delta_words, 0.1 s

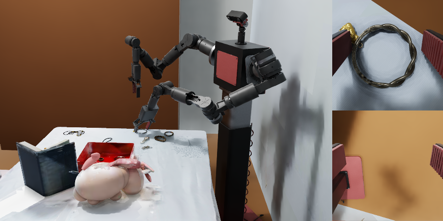R -202 711 2252, -2 100 3, -34 -3 94, 86. L -152 836 1952, -30 83 47, 84 0 54, 74. Camera 847, 0 34 94, 100 0 0

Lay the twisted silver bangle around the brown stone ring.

R right 0 L up 1 near 2 tipaway 0 close 16
